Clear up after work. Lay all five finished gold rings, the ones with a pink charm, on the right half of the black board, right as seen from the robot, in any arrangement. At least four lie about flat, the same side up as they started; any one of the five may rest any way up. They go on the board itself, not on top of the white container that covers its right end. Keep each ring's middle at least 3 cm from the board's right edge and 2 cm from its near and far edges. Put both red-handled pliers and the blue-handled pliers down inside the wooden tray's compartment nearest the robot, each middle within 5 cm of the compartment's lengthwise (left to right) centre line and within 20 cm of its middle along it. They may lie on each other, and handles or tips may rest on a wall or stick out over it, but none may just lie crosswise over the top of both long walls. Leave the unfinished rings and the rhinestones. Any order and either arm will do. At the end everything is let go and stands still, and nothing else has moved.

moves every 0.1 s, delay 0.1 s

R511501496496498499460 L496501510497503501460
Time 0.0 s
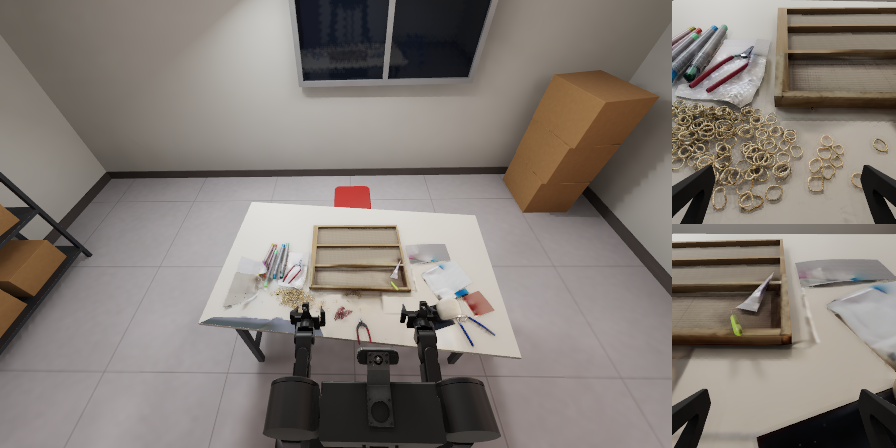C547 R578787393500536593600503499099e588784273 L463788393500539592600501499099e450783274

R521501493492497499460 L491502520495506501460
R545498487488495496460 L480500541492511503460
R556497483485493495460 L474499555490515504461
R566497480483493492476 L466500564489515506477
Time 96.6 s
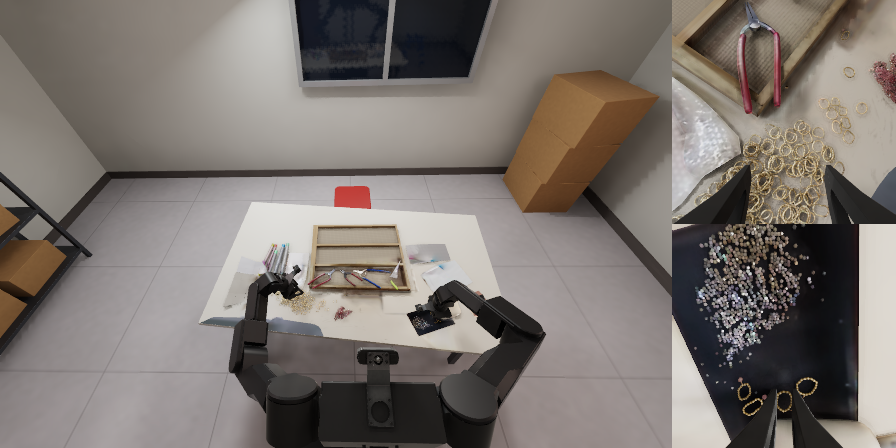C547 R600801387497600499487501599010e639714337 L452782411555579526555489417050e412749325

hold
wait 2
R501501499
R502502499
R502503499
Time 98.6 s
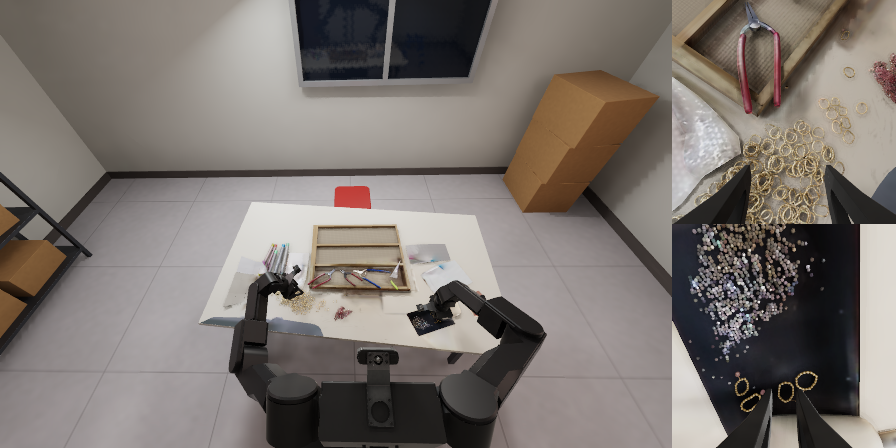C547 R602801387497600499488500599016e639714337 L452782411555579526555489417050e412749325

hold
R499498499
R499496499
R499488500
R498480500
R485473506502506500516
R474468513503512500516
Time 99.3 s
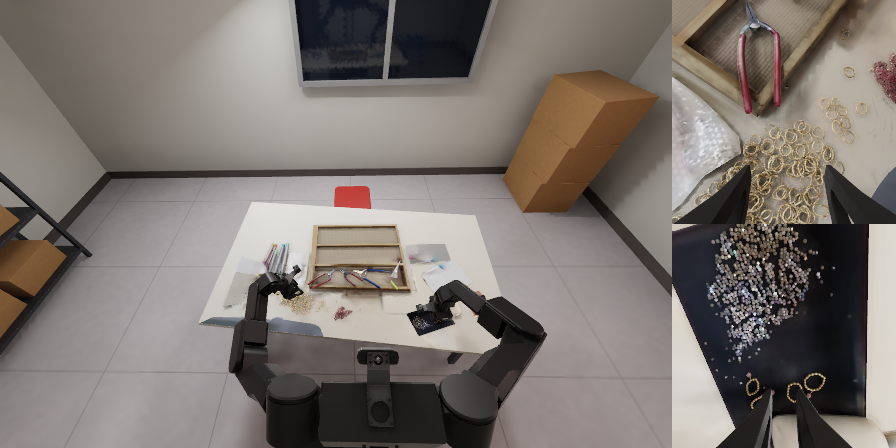C547 R600799386497600497491503600019e639714337 L452782411555579526555489417050e412749325

R455478516503516500511
R440491516501521500500
R426497514500520502500
R426498512500520502500
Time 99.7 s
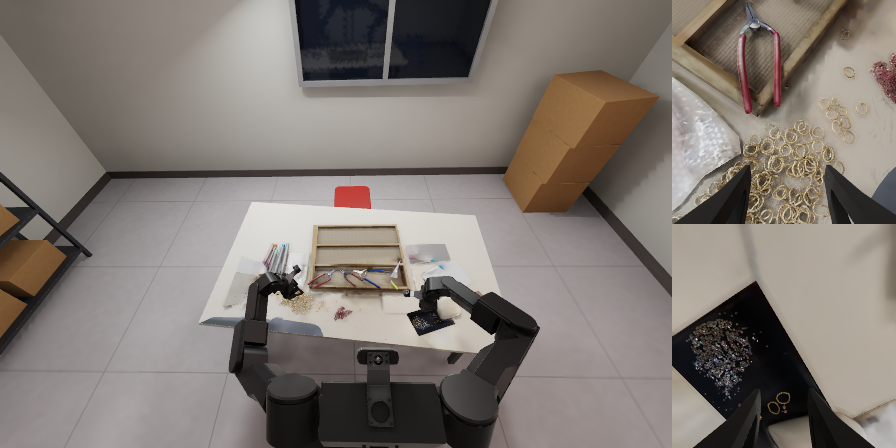C547 R585792394499600501524499597031e634715342 L452782411555579526555489417050e412749325

R431501509499522502500
R431500510500523502500
R428498511500523503500
R428498511500522503500
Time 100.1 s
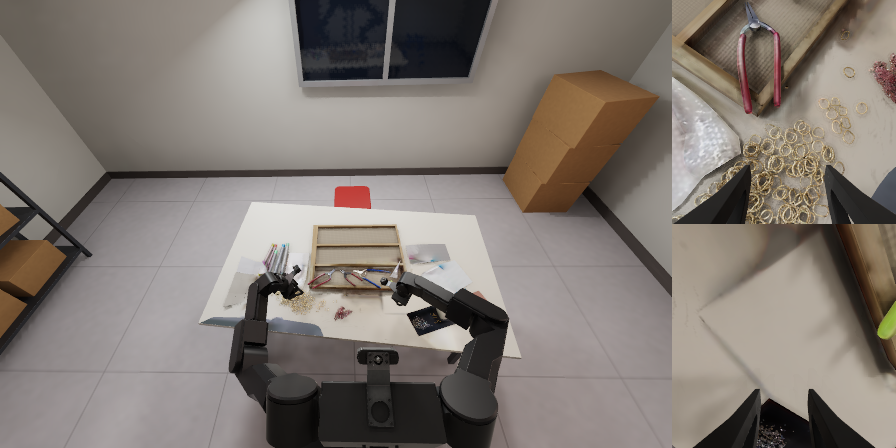C547 R560793401500600502558499581031e619723352 L452782411555579526555489417050e412749325

R431499512499523502500e443508526
R435501514499525501500e439503525
R440500517500524499500
R438494522501525499500
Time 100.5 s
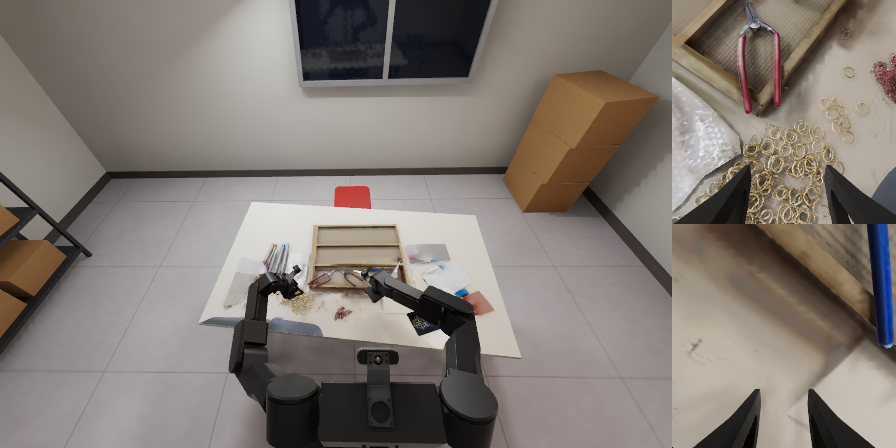C547 R534795405498600501584501555031e597728360 L452782411555579526555489417050e412749325

R438493523501526499500
R438491524502526500500
R454497522502520500500e435485506
R470504518501514499500e448485502
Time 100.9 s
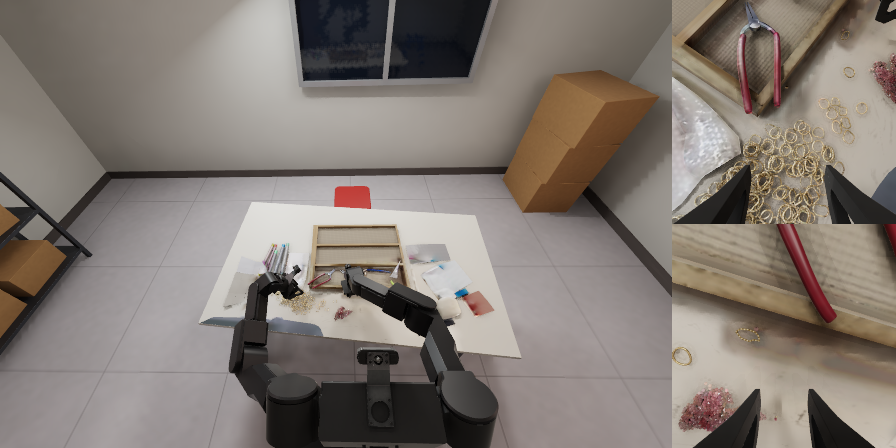C547 R508795410497600501597503523031e569730364 L452782411555579526555489417050e412749325

R495510516502508496500
R504514512502504497500
R502510506
R498509501
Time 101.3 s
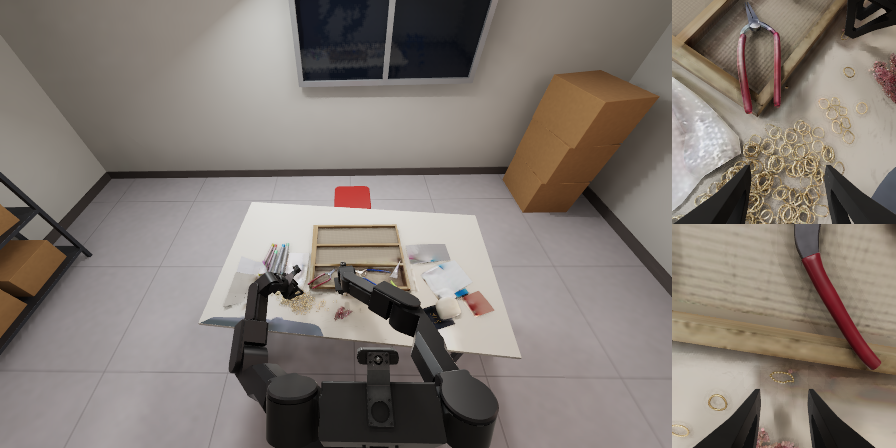C547 R504799415499600503599501513031e557728364 L452782411555579526555489417050e412749325

R494507497
R495505498
R498502499
hold
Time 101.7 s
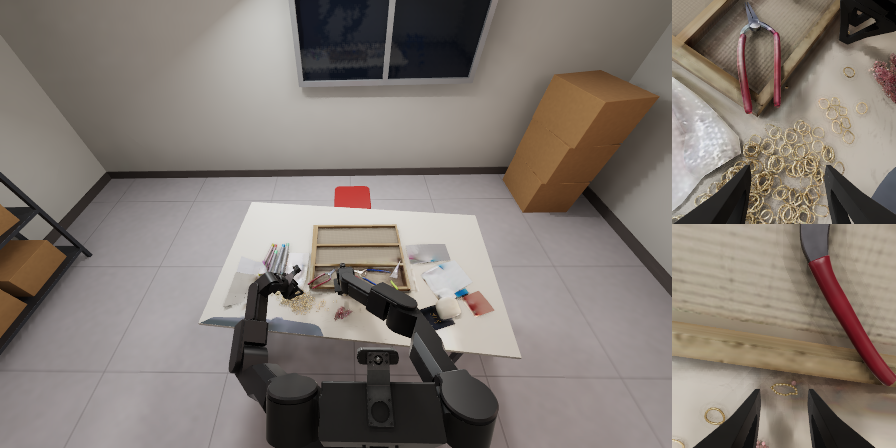C547 R503802415499600503599500513031e554728364 L452782411555579526555489417050e412749325

Re498495502
Re498495501
R501497503
R500495504
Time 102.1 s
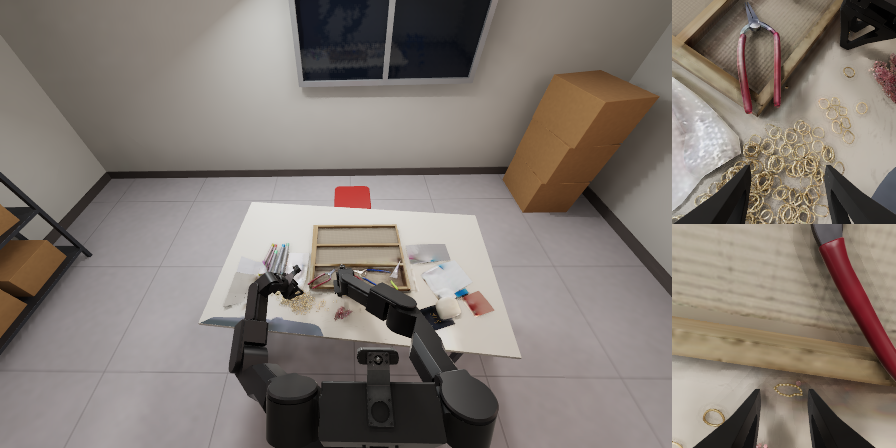C547 R503803414499600501599501513031e554728364 L452782411555579526555489417050e412749325

R499495503
R499495503
R499496502
hold
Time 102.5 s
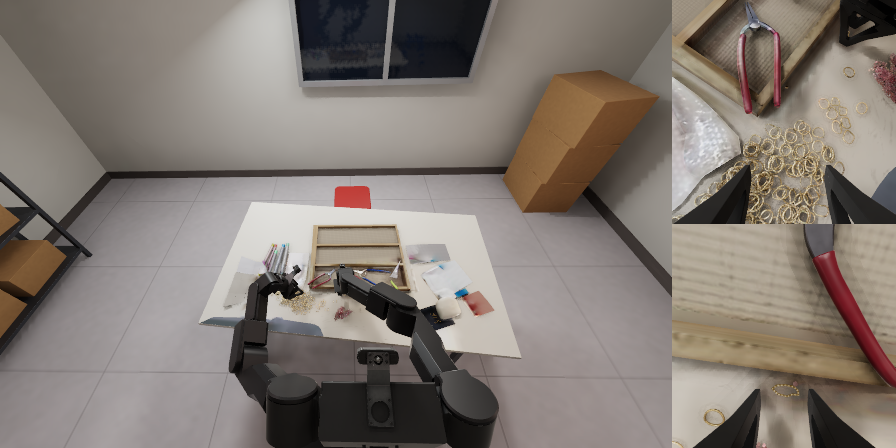C547 R503802415499600502599500513031e554728364 L452782411555579526555489417050e412749325

hold
hold
R500502499
R501505498
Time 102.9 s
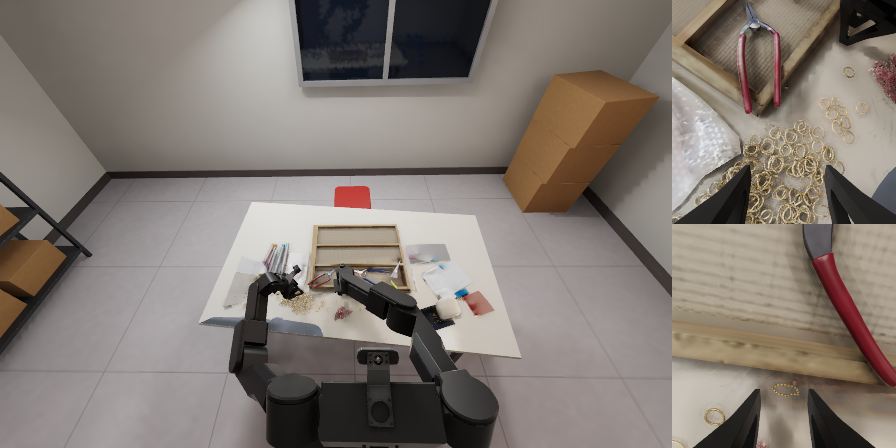C547 R503802415499600503599500513031e554727364 L452782411555579526555489417050e412749325

R502507498
R502509497
R503509496
R505510495
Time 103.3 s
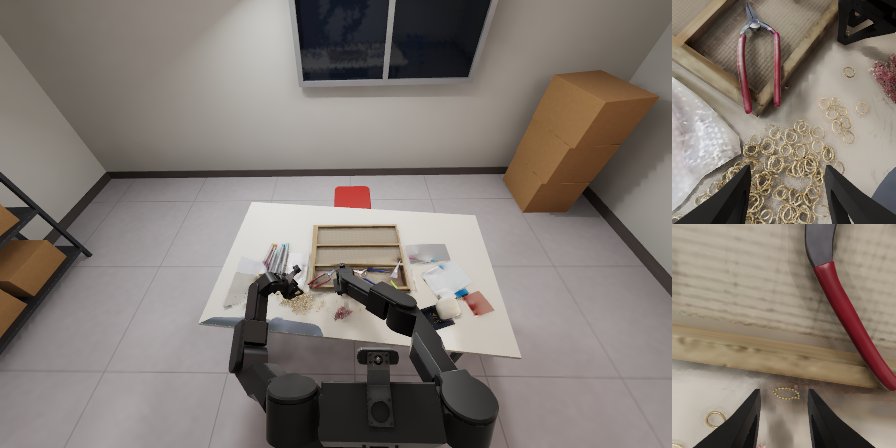C547 R502802415499600504599500514031e554727364 L452782411555579526555489417050e412749325

R505511495
R504511494
R505511494
R504511494
R505511494
R504511493
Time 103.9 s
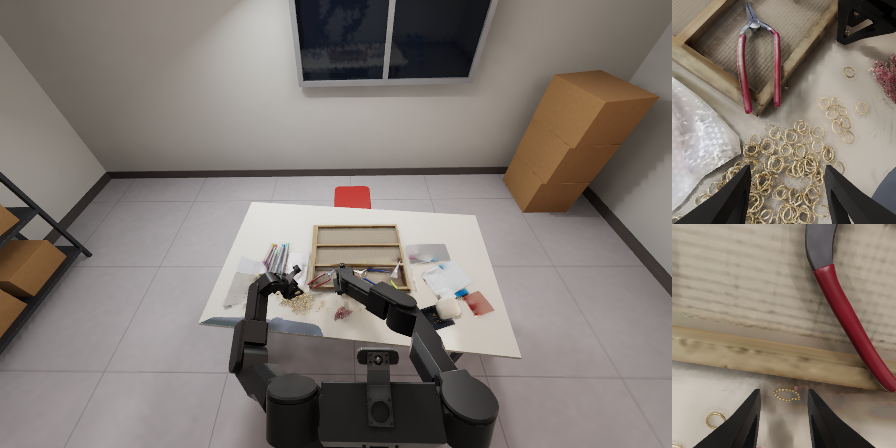C547 R502802416499600504599500514031e554727364 L452782411555579526555489417050e412749325

R504509495
R504505498
R504505498
R504505498
R504505498499501500495
R504505498499501500495
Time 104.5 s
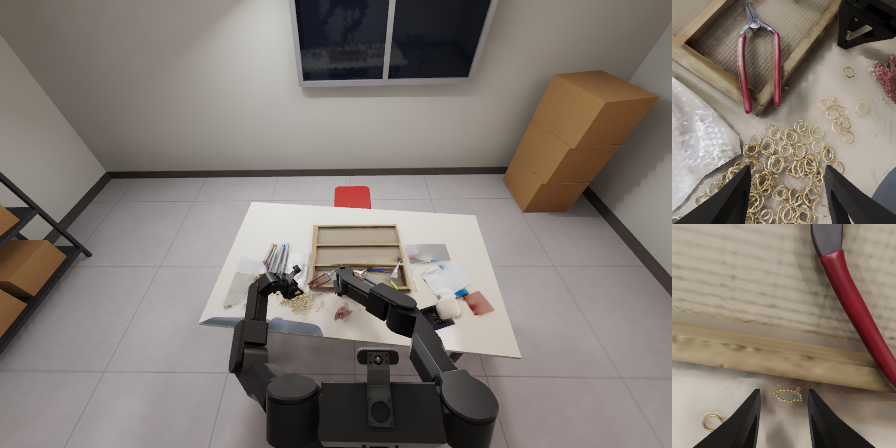C547 R502803415499600504599501514031e554728364 L452782411555579526555489417050e412749325

R504505498499501500492
R503505498499501500492
R502505498499500500492
R500505497499500500492
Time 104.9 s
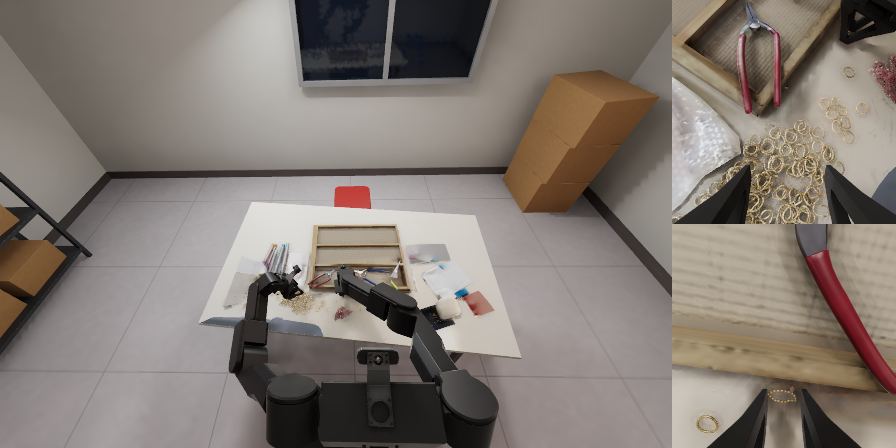C547 R504803415499600503599500513021e554728364 L452782411555579526555489417050e412749325

R500505497499500500492
R499505497499500500492
R500505497499500500495
R500505497499500500495
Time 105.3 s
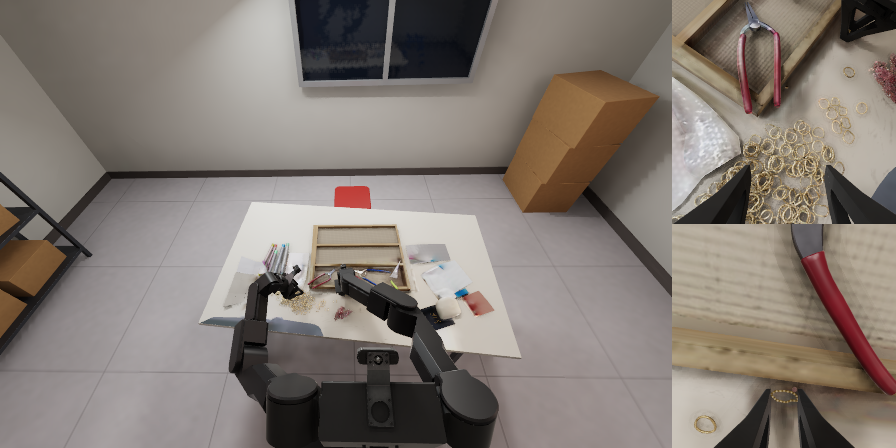C547 R504803415500600503599500513017e555728364 L452782411555579526555489417050e412749325

R500505497499500500506
R499505497
R500505497
R500505497
R500505497
R499505497
R500505497
R500505497
R500499497
R500493497
R502478497
R506465499501498501500
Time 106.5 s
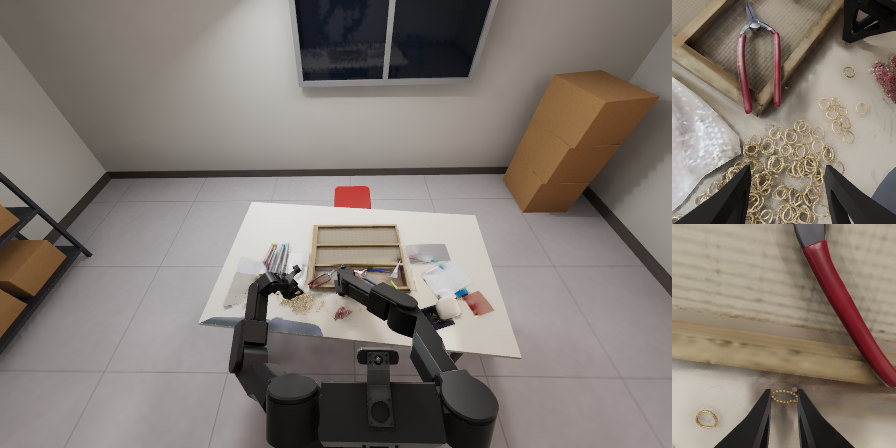C547 R504803413500600501599500512017e557728364 L452782411555579526555489417050e412749325

R529467497503489501500
R548475494504481501500
R564488486503480500500
R564493483502481500500
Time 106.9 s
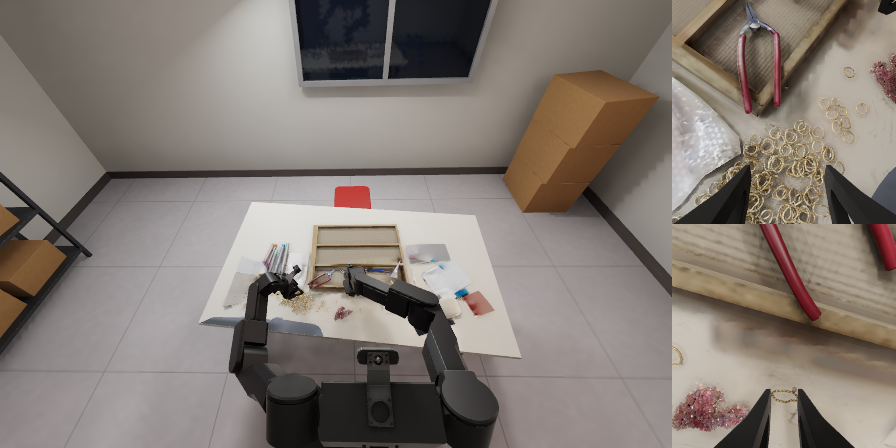C547 R518795409499600500596501527017e576726366 L452782411555579526555489417050e412749325

R556492479502479501500e569482491
R555492479502479501500e564478488
R560490482502480499500
R561488487503482500500
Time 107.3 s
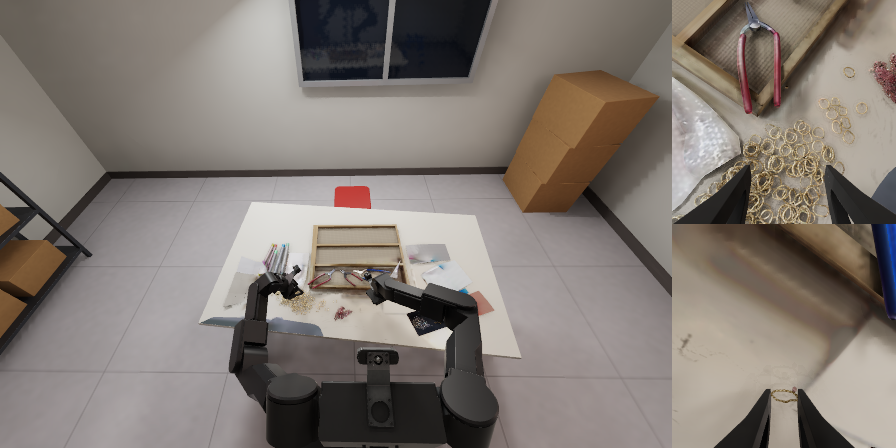C547 R542796400498600499585502552017e604721360 L452782411555579526555489417050e412749325

R561489486503481500500
R562490484502481500500
R563490486503482499500
R563491487503483499500
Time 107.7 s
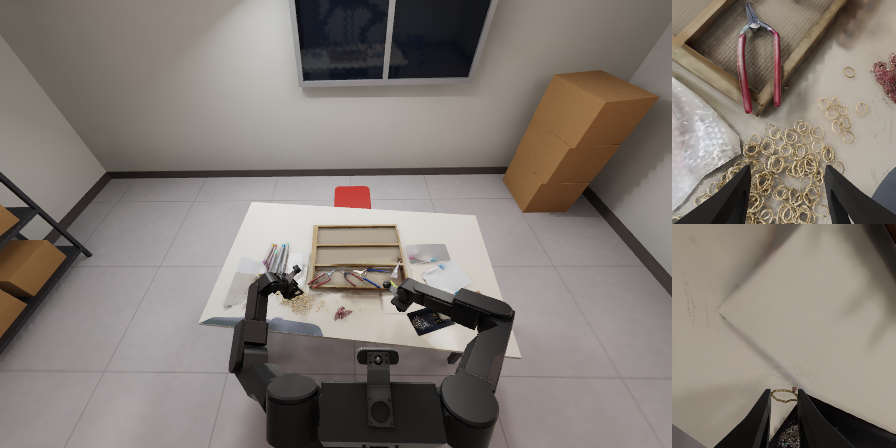C547 R566795392497600499567503574017e625715350 L452782411555579526555489417050e412749325

R562491486502483499500
R563491487502483499500
R553496491502487499500
R544501496503492499500e518494479
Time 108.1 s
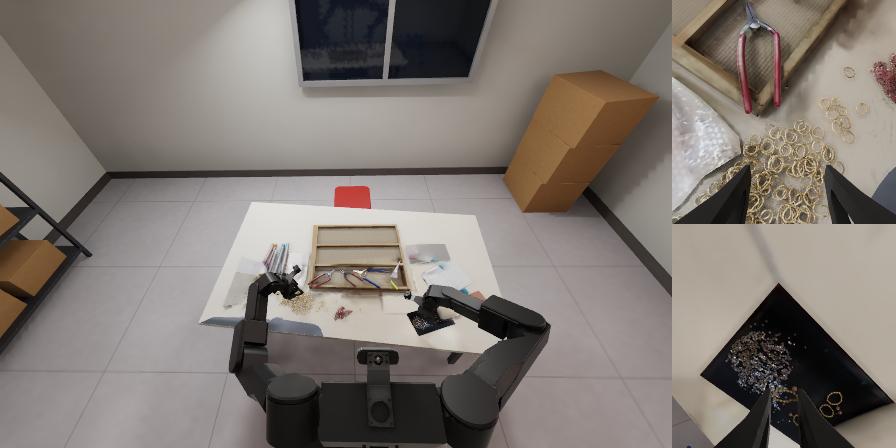C547 R589795383496600499545503589017e639708338 L452782411555579526555489417050e412749325

R526509502502497498500e508503489
R514514503
R507515502
R503509503
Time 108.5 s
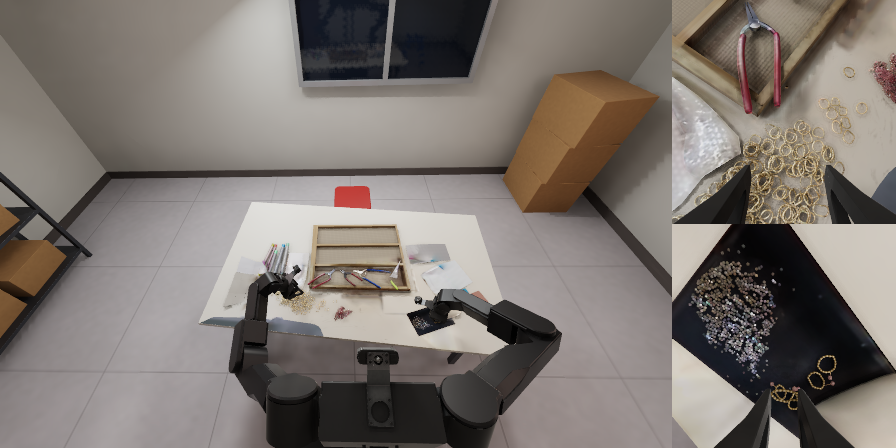C547 R599798382497600500541501591017e643707334 L452782411555579526555489417050e412749325

R501505504
R499504504
R498503504
R497501504
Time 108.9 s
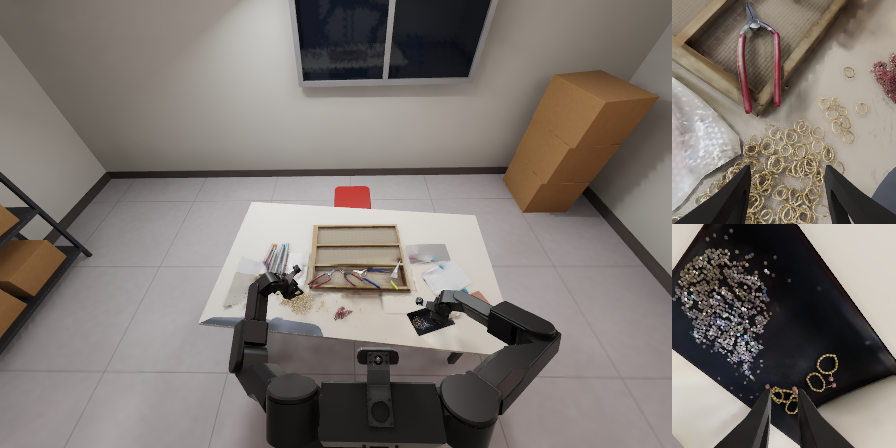C547 R600800382497600500542501591017e643708334 L452782411555579526555489417050e412749325

R497501503
R497501503
R497501503
R498500503
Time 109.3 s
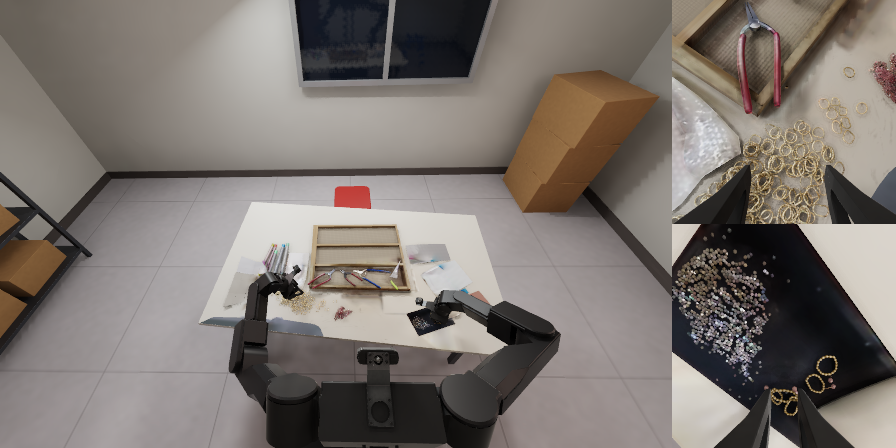C547 R600800382498600500541501591017e643708334 L452782411555579526555489417050e412749325

R499500502
R500499502
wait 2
R499500503
R500501504
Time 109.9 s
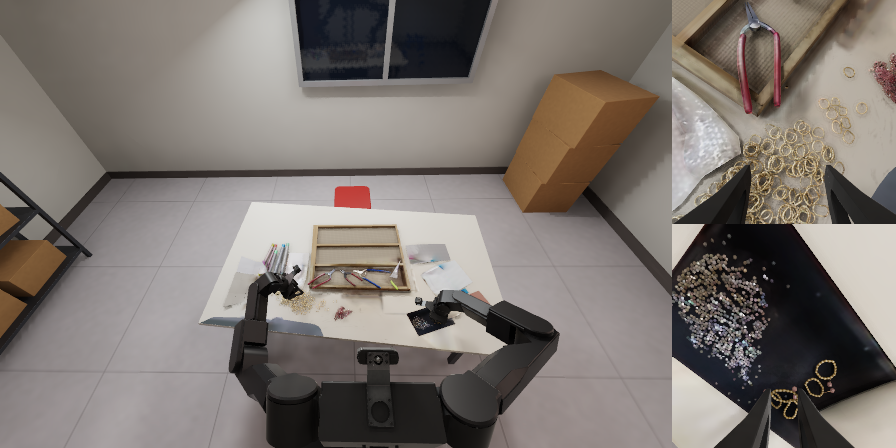C547 R600801383498600500541501591017e643709334 L452782411555579526555489417050e412749325

R500502503
R500502501
R500502500
R500502499
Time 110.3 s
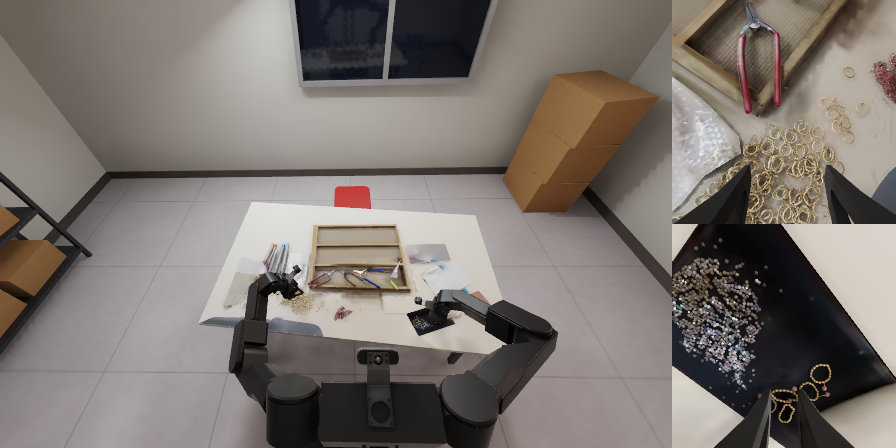C547 R600801384498600501541500591017e642709335 L452782411555579526555489417050e412749325

R500502499500500500514
R500501499500500500506
hold
hold
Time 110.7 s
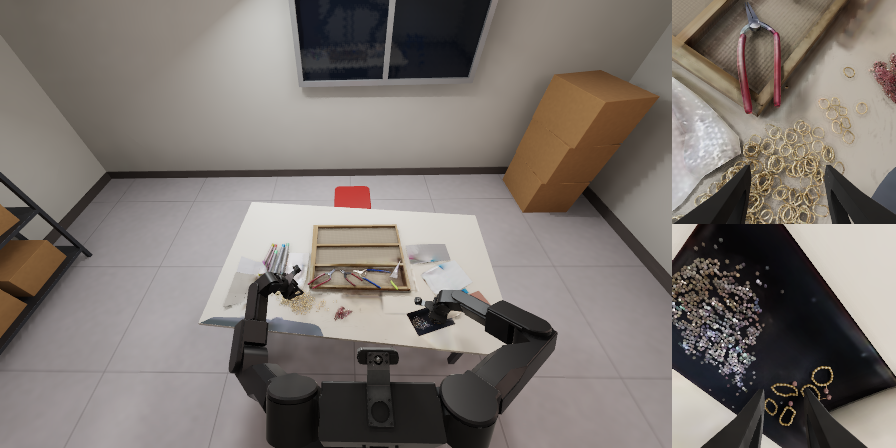C547 R599802383498600501541500591025e642709335 L452782411555579526555489417050e412749325

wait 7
R500498500
R500496500
R500487500
R500478501
R505462500502500502526
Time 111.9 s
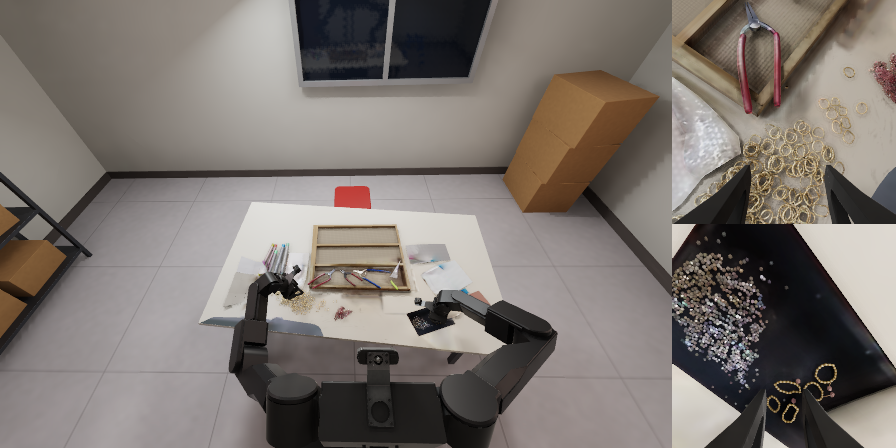C547 R599801382499600499540502591024e643708334 L452782411555579526555489417050e412749325

R515448501503500501526
R520452501503501501516
R515465500503501501500
R507481500
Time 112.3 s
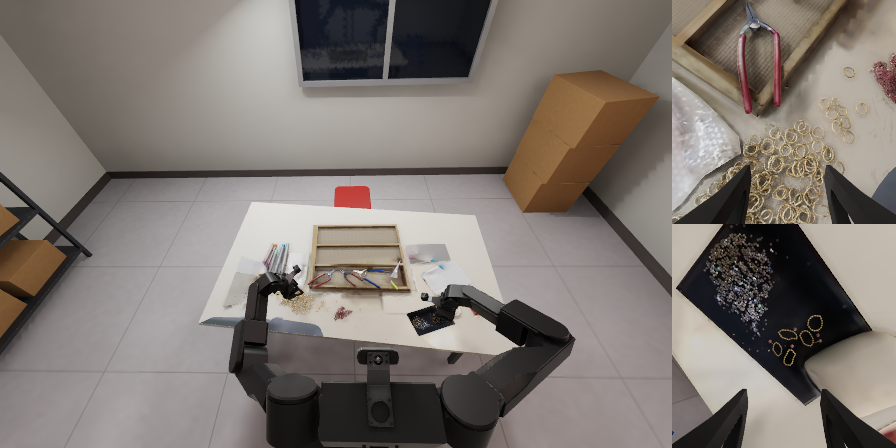C547 R604788381498600499540501591048e647702329 L452782411555579526555489417050e412749325

R502488501
R500490504
R500490504
R501491504
R501491504
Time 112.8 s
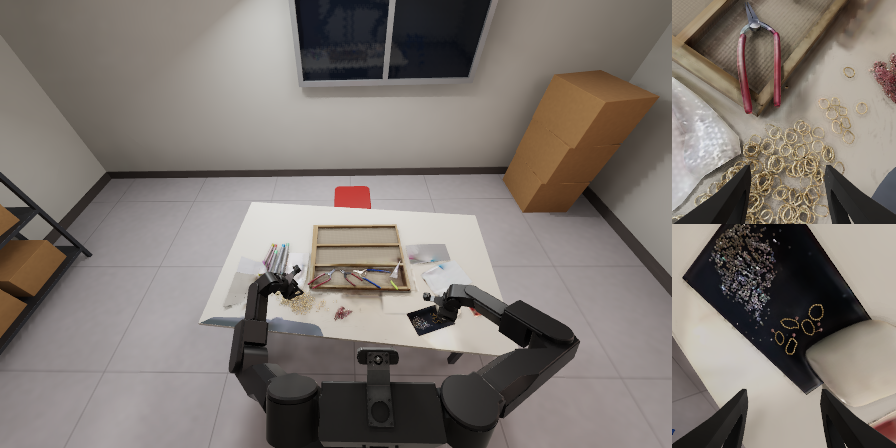C547 R605786380498600499540501591048e648701327 L452782411555579526555489417050e412749325

R502493503
R501496501
hold
hold
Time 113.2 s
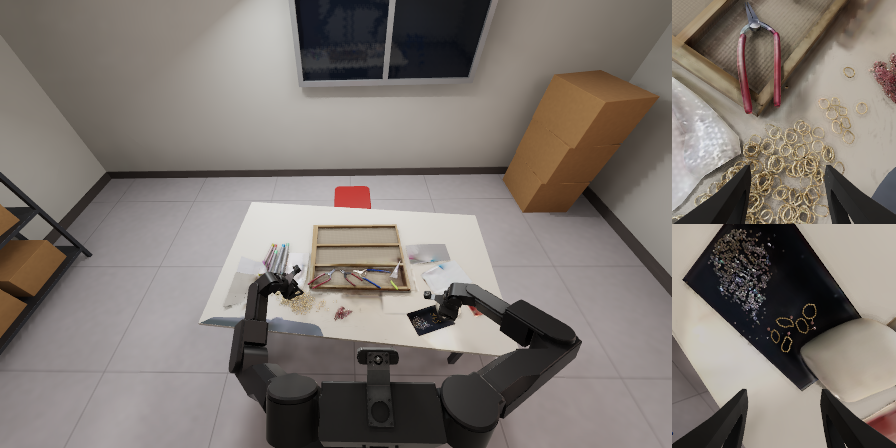C547 R605784381497600501541500591048e649700327 L452782411555579526555489417050e412749325

hold
hold
hold
hold
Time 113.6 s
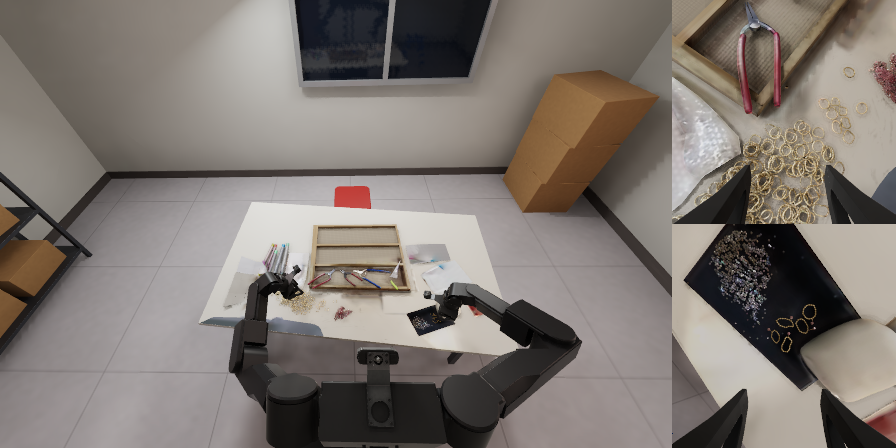C547 R605784381497600501541500591048e649700327 L452782411555579526555489417050e412749325

hold
hold
hold
hold
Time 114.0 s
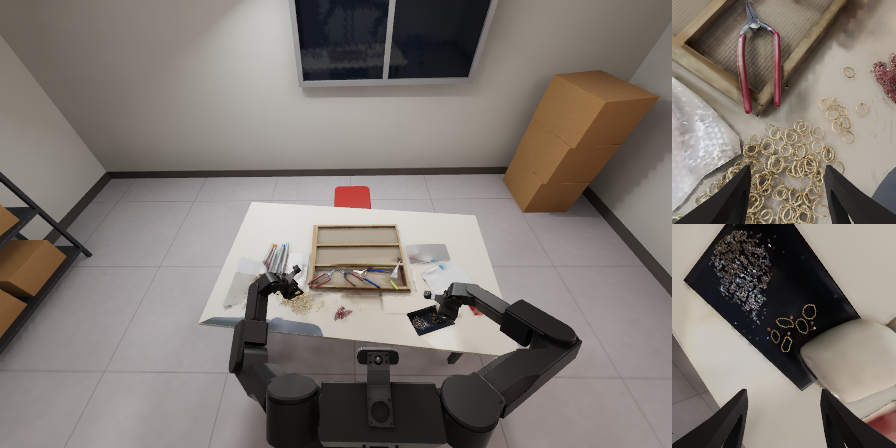C547 R605784381497600501541500591048e649700327 L452782411555579526555489417050e412749325

hold
hold
hold
hold
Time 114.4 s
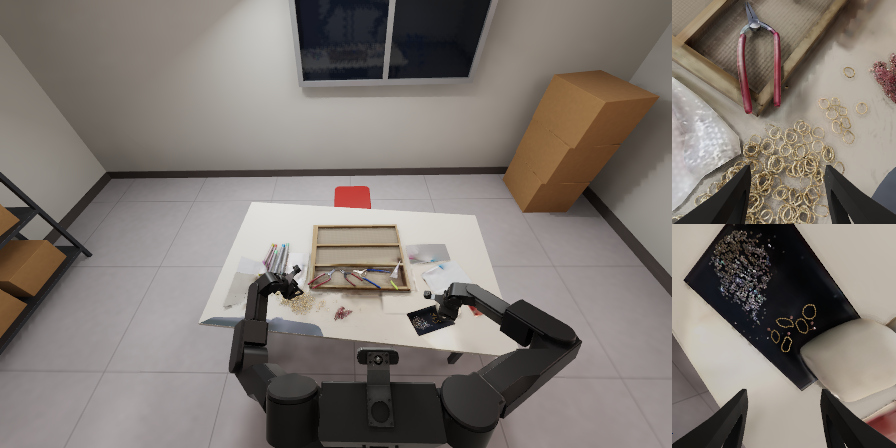C547 R605784381497600501541500591048e649700327 L452782411555579526555489417050e412749325

done
